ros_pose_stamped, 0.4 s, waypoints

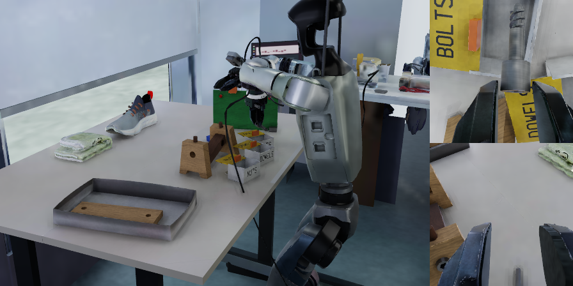R 385 -143 197, 42 84 -34, 89 -45 0, 29. L 245 -127 102, 3 -13 -99, -89 45 -8, 18. Camera -339 1240 549, 45 -83 -33, -88 -47 0
right_pose: {position: {x: 0.3854, y: -0.1426, z: 0.1965}, orientation: {x: -0.697, y: -0.430, z: -0.488, w: 0.300}}
right_gripper: {position: 0.0287}
left_pose: {position: {x: 0.2453, y: -0.1275, z: 0.1019}, orientation: {x: 0.522, y: -0.850, z: 0.064, w: 0.024}}
left_gripper: {position: 0.0177}

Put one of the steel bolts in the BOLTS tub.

right_pose: {position: {x: 0.3848, y: -0.1419, z: 0.1965}, orientation: {x: -0.694, y: -0.433, z: -0.489, w: 0.303}}
right_gripper: {position: 0.0297}
left_pose: {position: {x: 0.2503, y: -0.1269, z: 0.1000}, orientation: {x: 0.502, y: -0.862, z: 0.060, w: 0.012}}
left_gripper: {position: 0.0000}
